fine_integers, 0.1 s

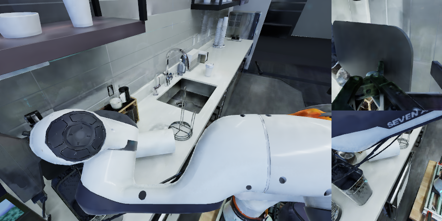R 595 376 421, 85 1 -53, 53 -2 85, 70. Camera 127 423 757, 45 -65 -61, -82 -57 0
59513,37630,42081,16218,15980,9144,6968

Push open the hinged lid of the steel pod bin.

60635,38296,42186,16015,16221,9017,7024
